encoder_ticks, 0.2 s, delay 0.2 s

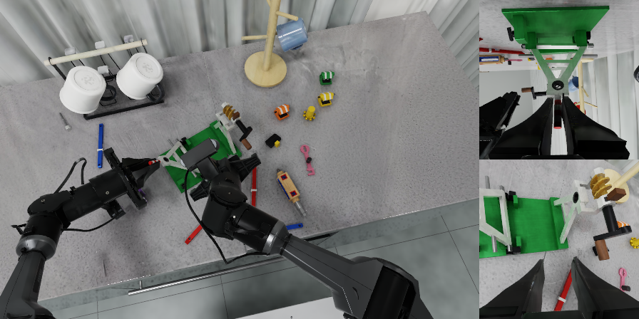R joints 46 113 -102 -41 62 42, 409 -20 120, 66 -10 -74, 24 -91 33, 29. L joints 3 109 -71 -84 62 -61, 444 144 116, 44 -84 -32, 90 44 7, 8. Camera 141 -2 759, 39 -7 -92, -20 -98 -1
2574,3332,890,1583,2757,2528,29,2083,3289,1237,1093,2759,1349,8

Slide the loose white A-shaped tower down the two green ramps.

2574,3332,890,1583,2757,2528,30,2072,3295,1237,1091,2746,1352,0
